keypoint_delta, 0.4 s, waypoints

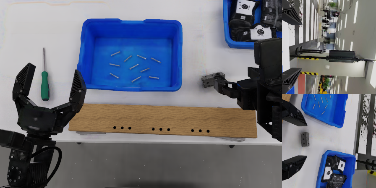R 203 691 265, -13 77 63, 98 2 18, 79. L -217 553 252, 18 -10 98, 98 -5 -19, 104. Camera 854, -5 95 30, 100 5 0

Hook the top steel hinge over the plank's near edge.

R475563562518543425507539434
